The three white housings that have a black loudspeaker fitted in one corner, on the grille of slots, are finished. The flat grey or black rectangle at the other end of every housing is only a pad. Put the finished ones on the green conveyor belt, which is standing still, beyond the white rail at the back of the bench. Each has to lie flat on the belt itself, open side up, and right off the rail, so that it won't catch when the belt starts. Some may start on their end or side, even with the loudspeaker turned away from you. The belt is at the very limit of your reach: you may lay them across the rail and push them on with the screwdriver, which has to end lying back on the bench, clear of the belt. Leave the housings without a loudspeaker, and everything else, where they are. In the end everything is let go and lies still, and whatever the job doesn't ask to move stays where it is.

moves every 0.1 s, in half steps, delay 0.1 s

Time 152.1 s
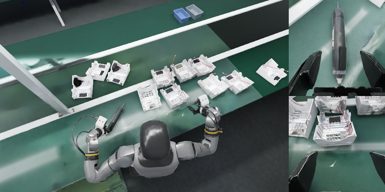C561 R574726357466562571591504541081e583717289 L440742331530566569591502458062e435715256

done
